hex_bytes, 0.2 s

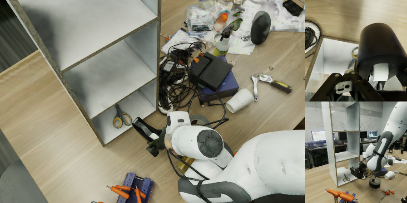R 2 892 296, -39 86 33, -64 0 -77, 60. Camera 1115, -1 89 45, 100 1 0

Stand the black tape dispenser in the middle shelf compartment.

7848967188387F686EC5D
